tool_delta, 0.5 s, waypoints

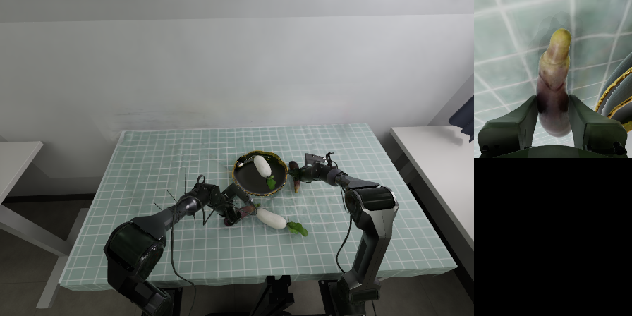R 272 820 576, -15 84 52, -97 -22 7, 33. L -25 778 376, 31 94 16, -63 7 77, 75. Camera 855, 0 77 64, 100 0 0

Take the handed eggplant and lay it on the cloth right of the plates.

R504495506501500500495 L504499503499501502501
